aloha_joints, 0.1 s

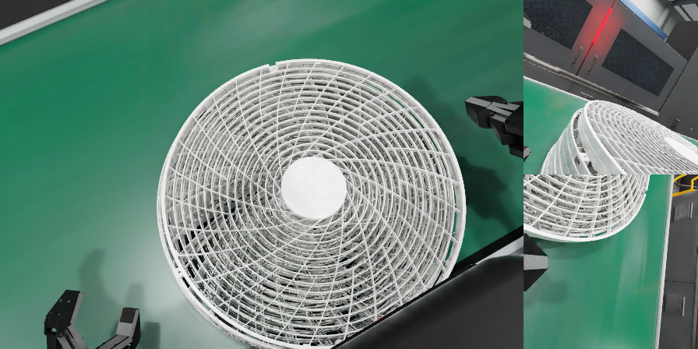R joints 35 -13 -39 -146 -9 62 41, 316 -398 176, 76 15 -63, 20 -98 0, 0. L joints 37 24 12 -110 -39 -41 -6, 328 202 161, 79 -61 -5, -33 -35 -88, 100. Camera 167 50 836, 30 -16 -94, -47 -88 0
[0.648, 0.416, 0.206, -1.919, -0.688, -0.712, -0.097, 0.94, 0.612, -0.234, -0.679, -2.553, -0.154, 1.077, 0.712, 0.00]

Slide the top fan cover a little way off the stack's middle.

[0.544, 0.458, 0.174, -1.829, -0.944, -0.852, 0.082, 0.72, 0.575, -0.237, -0.622, -2.563, -0.179, 1.128, 0.609, 0.00]
